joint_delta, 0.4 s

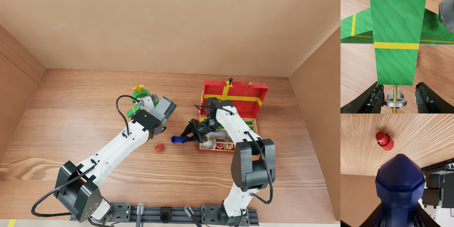R joints 10 114 83 -75 -52 71, 296 -68 133, -28 77 -57, -94 -35 -1, 27. L joints -36 100 83 -51 -29 -56, 373 84 183, 55 23 -81, 43 -90 3, 27. Camera 54 -19 862, 45 2 -89, 3 -100 -1

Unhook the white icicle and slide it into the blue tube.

R500500500500500500473 L501499480504510511499
